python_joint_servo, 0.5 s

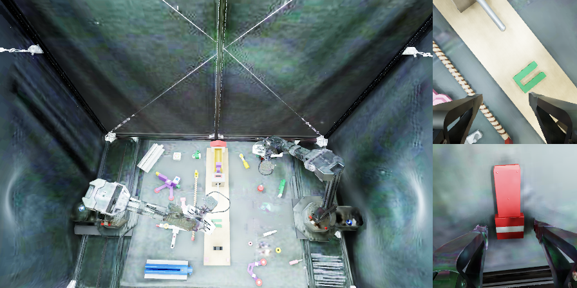R joints -56 19 22 -1 45 -137, 328 -260 16, 5 -3 -100, 13 99 -2, 53. L joints -11 11 18 23 50 -77, -20 51 75, 25 -25 -94, -61 -79 4, 60. Camera -208 17 1216, 45 -1 -89, 2 -100 2
right.servo_j([-0.986, 0.338, 0.388, -0.024, 0.789, -2.383])
right.gripper.move(0.053)
left.servo_j([-0.194, 0.198, 0.313, 0.394, 0.876, -1.345])
left.gripper.move(0.060)

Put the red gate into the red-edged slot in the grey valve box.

right.servo_j([-0.985, 0.338, 0.390, -0.024, 0.791, -2.383])
right.gripper.move(0.010)
